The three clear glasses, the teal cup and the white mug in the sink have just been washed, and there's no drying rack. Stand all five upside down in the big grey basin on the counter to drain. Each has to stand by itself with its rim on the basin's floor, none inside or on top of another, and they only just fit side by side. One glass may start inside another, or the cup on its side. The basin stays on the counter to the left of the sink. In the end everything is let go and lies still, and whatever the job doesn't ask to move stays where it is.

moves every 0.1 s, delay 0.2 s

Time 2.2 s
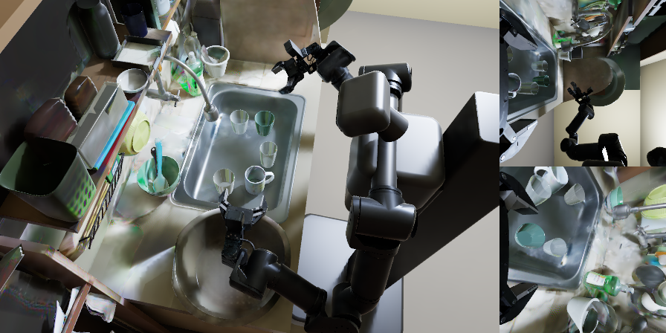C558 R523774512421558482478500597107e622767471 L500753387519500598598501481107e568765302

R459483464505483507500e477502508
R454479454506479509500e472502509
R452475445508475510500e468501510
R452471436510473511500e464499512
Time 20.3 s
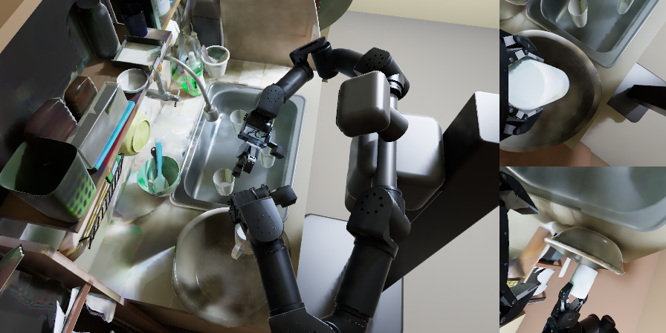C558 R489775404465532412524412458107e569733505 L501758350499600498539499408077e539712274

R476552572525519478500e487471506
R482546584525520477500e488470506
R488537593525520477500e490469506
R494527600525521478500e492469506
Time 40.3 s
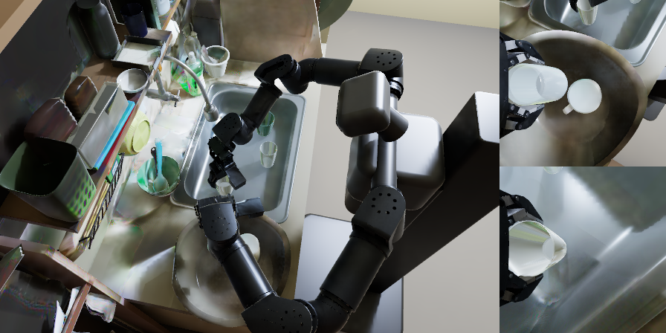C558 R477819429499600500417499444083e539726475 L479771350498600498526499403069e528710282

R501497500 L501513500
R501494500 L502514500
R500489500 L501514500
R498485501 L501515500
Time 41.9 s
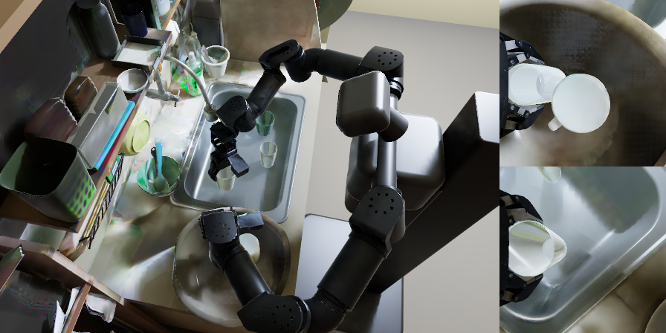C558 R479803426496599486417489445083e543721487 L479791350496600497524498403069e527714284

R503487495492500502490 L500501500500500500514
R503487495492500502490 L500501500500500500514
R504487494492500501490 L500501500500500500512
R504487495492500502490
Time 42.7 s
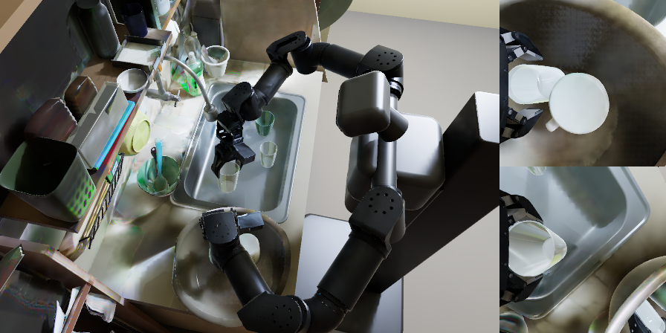C558 R482792421492593463418472449083e550721496 L479789350497600497525498403082e527714284

R509471488482501504490 L501464507507500499524
R509474490484501503490 L504469511513500498524
R508478491486500502490 L505476512516499497518
R507479491487500503490 L507480514519499496505
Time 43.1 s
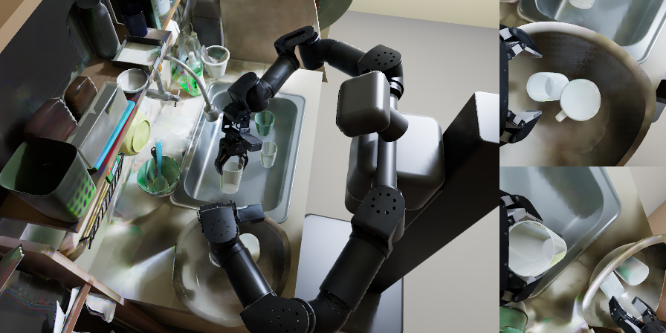C558 R486782415487580442420457458083e557721502 L481776353500600506525506403102e529710282

R507480492488500503490 L507482514519499495500
R508479491488500502490 L508484513518499495500
R507479491488500502490 L508484514518499495500
R507479491487500503490 L508485513518499495500
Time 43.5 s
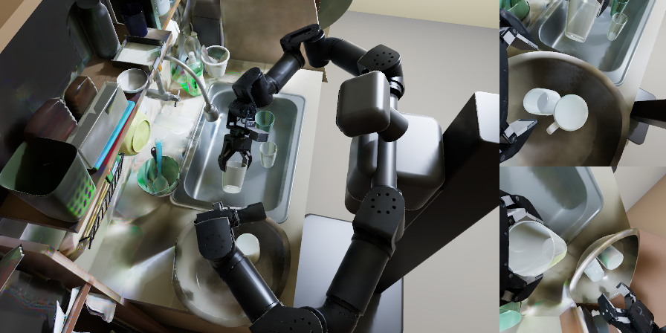C558 R489773411485568428422447467083e562722506 L484768360506594534527531409107e533709278

R507480491487500503490 L508485514519500495500
R507480492488500502490 L509485514519500495500
R507480491488500502490 L508485513518499495500
R507479491488500503490 L508485513518499495500
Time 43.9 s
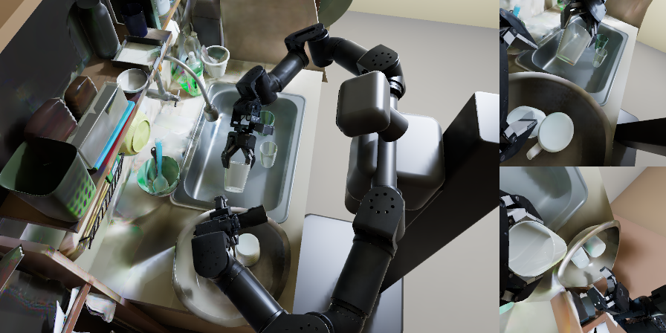C558 R491765407483554417424439477083e565724507 L488761367512580559530554421107e536709275

R508480491487500503490 L509485514518499495500
R508479492487500503490 L509486514518499495500
R507480492488500502490 L509486514519500495500e503511500
R507479491488500502490 L509486514519500494500e502513501
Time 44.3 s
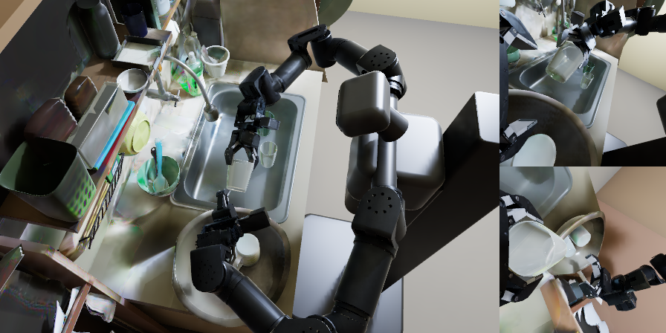C558 R494757404480537409427433488083e568726508 L491754374516559579535571439107e538710275

R507479491487500502490 L510486515519499494500
R508479491487500503490 L510486515518499494500
R507480491488500503490 L510485515518500495500
R508479491488499502490 L509485515519500495500
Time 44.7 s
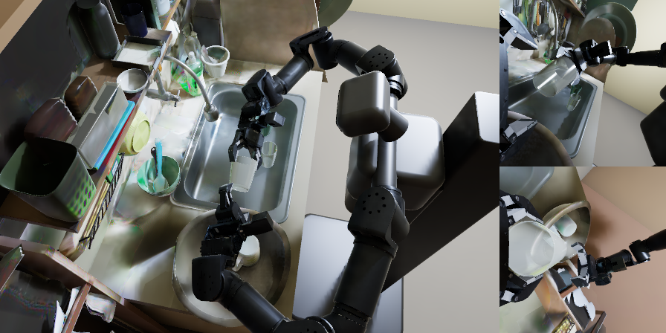C558 R497749400479520404429430501083e570728508 L495747380519534592542582461107e538715275

R508478490488499502490 L509486515519500494500
R508478490488500502490 L510486515519500494500
R507482491492500502490 L509489513512500497500
R506486493497499501490 L507492510505501498500
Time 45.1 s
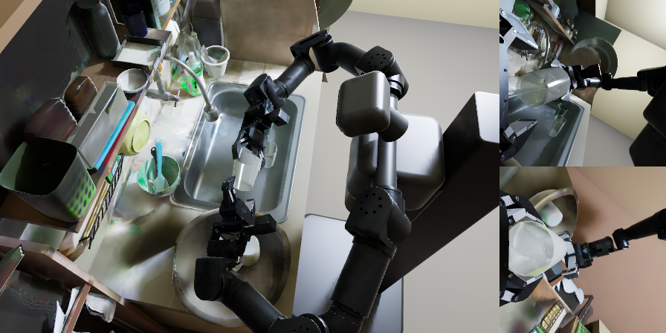C558 R499741397479503402431428513083e571730508 L498739386520505598548587486107e537719277

R503491497 L503494505
R501494499 L501498502
R500497500
R500497500
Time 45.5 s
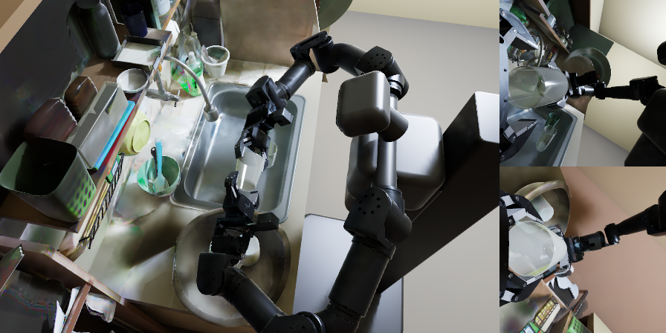C558 R501739395479501402432428514083e571731507 L500738389520500598549586490107e537721279

R500497500
R500497500
R500497500
hold
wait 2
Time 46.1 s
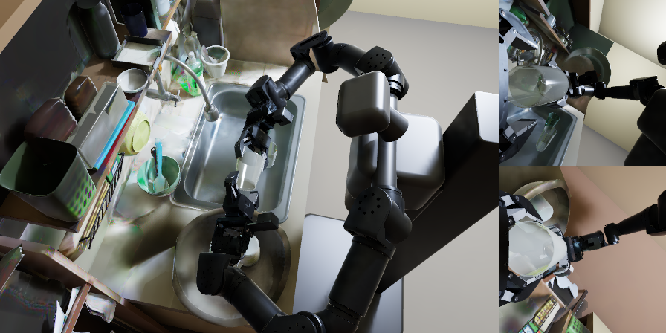C558 R501738395480500402432428514083e571731507 L500738389521500598549586490107e537721279

hold
L500500499500499500478
L500501498501498500478
L500502498501498500460
L501502499500499500466
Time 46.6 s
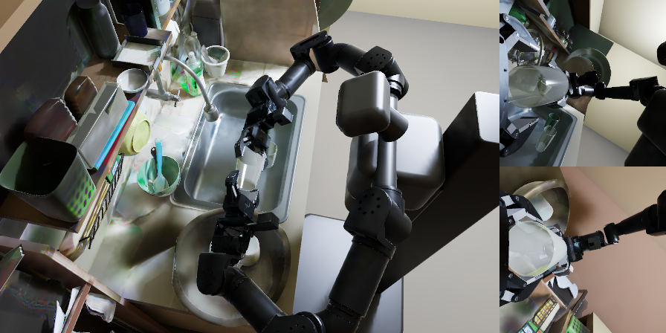C558 R501738395480500402432428514083e571731507 L500737389519499598549587491089e537721278

L500501499500500500477
L500500500500500500486
L500500500500500500486
L500500500500499500486
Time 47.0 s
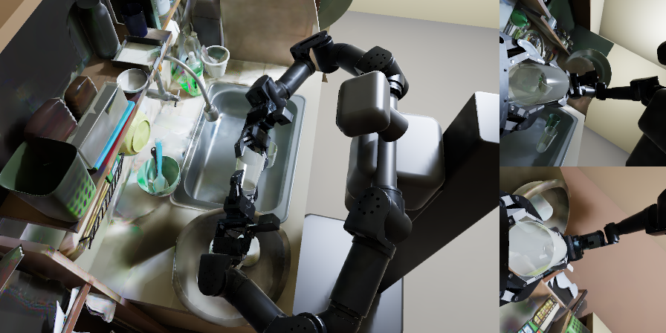C558 R501738395480500402432428514083e571731507 L500738388519499598549587491070e537721278

R500501500500500500525
R500501500500500500525
R500501500500500500520
R500501500500500500506
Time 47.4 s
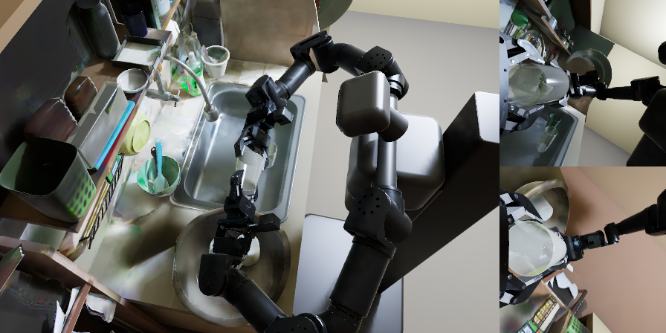C558 R501738395480500402432428514102e571731507 L500738388518499598549587491070e538721278

hold
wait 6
L497502491498500500490
L494503483496500500490
L490506478489499501490
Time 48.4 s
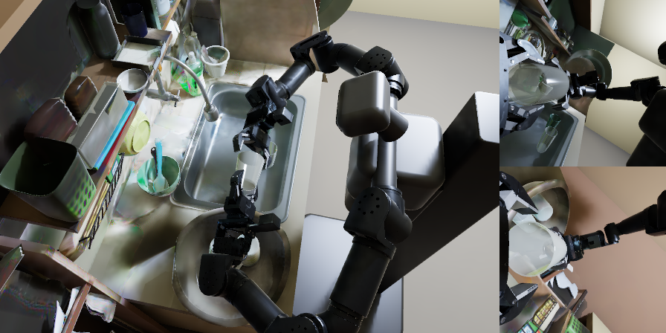C558 R501738395480500402432428514107e571731507 L500738387519500598549587491070e538720277

L489508478483498501490
L488506478482497501490
L489506479482498502490
L489507478481498502490
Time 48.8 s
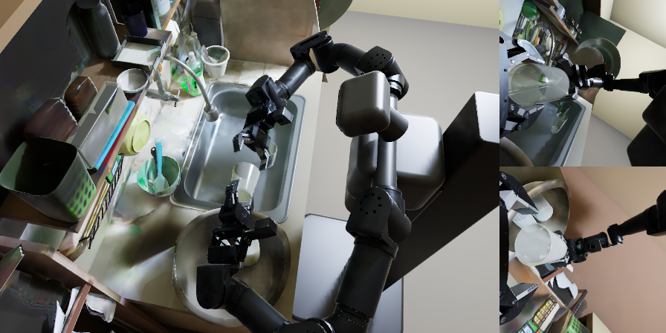C558 R501738395480500402432428514107e571731507 L496741378516521597549583474070e541714273

L488506478481497502490
L488505479482497502490
L488504479482498501490
L488505479482498501490
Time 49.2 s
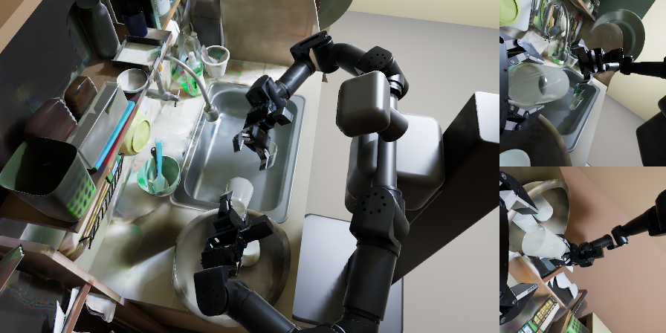C558 R501738395480500402432428514107e571731507 L491746369512547587549573453070e544708270

L488505479482498502490
L488505479482498502490
L488504479482498502490
L488505479481498502490
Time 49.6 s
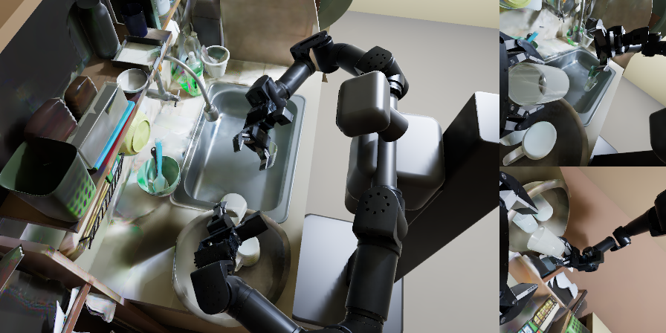C558 R501738395480500402432428514107e571731507 L487749360510570571550558436070e545706270

L488505480482498502490
L488505481482498502490
L488505480482498502490
L488504480482498502490
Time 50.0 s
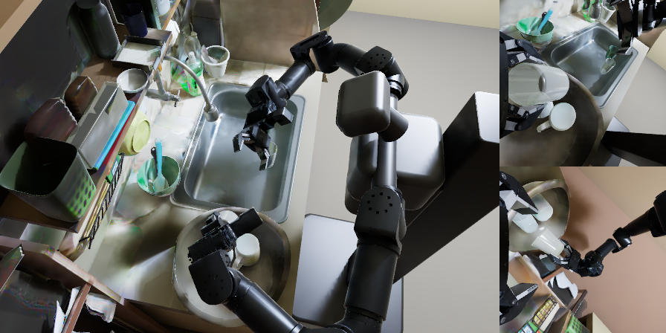C558 R501738395480500402432428514107e571731507 L482753350506587549552539424070e543705270

L488505480482498502490
L488505481482498501490
L490506481482499501490
L493504489489499501490
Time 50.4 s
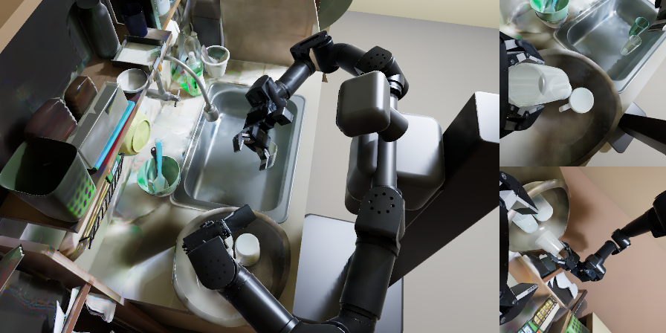C558 R501738395480500402432428514107e571731507 L477755340503597524554518418070e540705272

L494503491491499500490
L494504488490499500490
L494504489491499501490
L495504491492499500490
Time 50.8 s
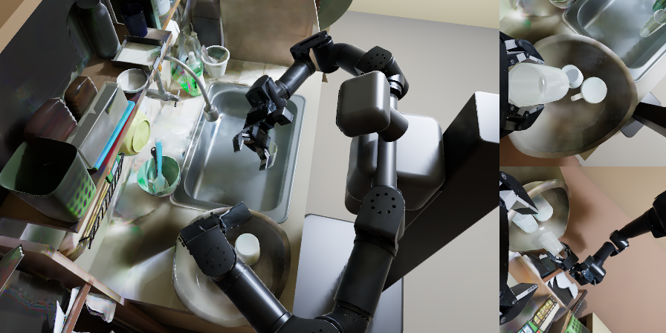C558 R501738395480500402432428514107e571731507 L475757335502600508555505416070e537705274

L496503493495499500490
L496502494497499500490
L496502493497499500490
L496502493
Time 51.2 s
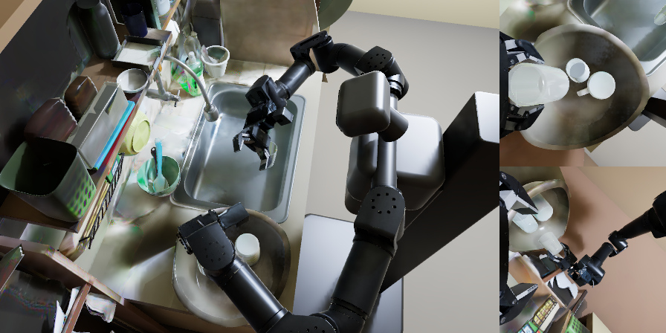C558 R501738395480500402432428514107e571731507 L473758332502600500556499417070e535706276

L497502494497500500490
L498502495
L499501498
hold
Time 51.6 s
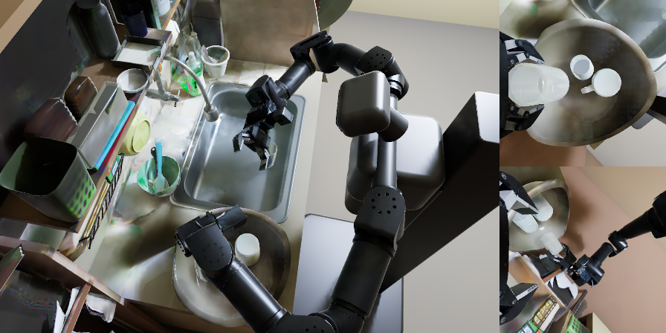C558 R501738395480500402432428514107e571731507 L472759330502600497556496417070e535706276

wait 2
R500508503503500500500e501498502
R501533512514499500500e502491506
R502564529529497500500e505482511
R501587555540497500500e509475516
